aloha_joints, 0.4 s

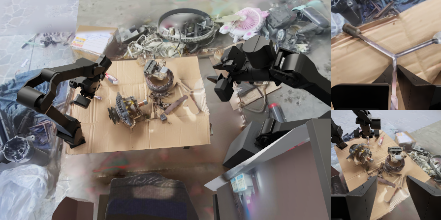R joints 1 62 83 -59 2 1, 131 -136 333, 36 69 -62, 89 -46 0, 43. L joints 40 89 43 -50 -22 -96, 216 371 16, 8 37 -93, 94 -33 -5, 4. Camera -282 12 990, 39 1 -92, 1 -100 -1
[0.693, 1.545, 0.753, -0.865, -0.379, -1.670, 0.05, 0.014, 1.090, 1.441, -1.023, 0.031, 0.026, 0.50]

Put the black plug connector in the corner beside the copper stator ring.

[0.698, 1.540, 0.755, -0.867, -0.371, -1.667, 0.30, 0.014, 1.090, 1.441, -1.023, 0.031, 0.026, 0.49]
